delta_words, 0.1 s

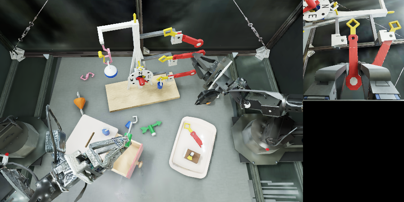R 153 562 417, -75 -5 66, 9 -100 3, 16. L -52 450 106, 78 0 63, 0 100 0, 15. Camera 821, 1 91 42, 100 -1 0

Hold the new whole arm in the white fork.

R left 3 up 5 away 9 tipaway 1 cw 1 tipleft 1 close 16 L right 0 tipaway 0 close 14
